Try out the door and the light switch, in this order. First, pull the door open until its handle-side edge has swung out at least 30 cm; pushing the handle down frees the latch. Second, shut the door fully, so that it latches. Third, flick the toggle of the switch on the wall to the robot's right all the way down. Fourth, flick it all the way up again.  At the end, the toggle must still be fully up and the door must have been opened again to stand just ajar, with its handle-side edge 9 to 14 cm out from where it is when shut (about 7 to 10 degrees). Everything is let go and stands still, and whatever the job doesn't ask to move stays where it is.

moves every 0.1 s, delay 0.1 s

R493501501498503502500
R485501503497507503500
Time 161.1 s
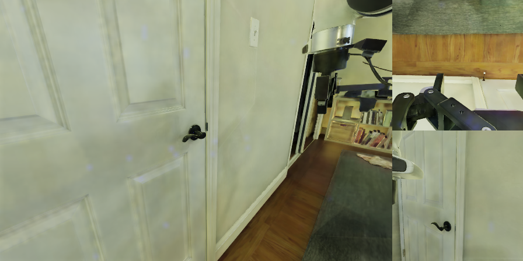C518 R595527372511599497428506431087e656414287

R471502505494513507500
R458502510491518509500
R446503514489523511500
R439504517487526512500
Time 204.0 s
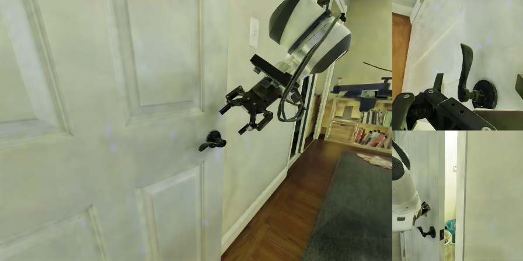C518 R520534371424565494449447568087e635425311

hold
hold
hold
hold
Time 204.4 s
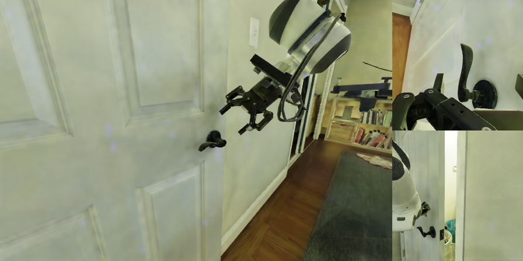C518 R520534371424565494449447568087e635425311

hold
hold
hold
hold
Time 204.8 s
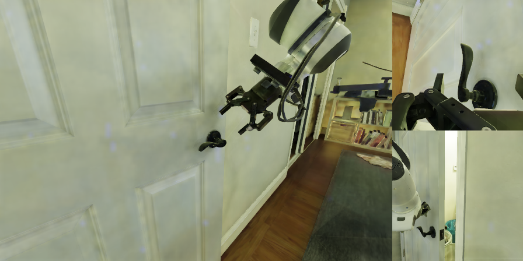C518 R520534371424565494449447568087e635425311

done
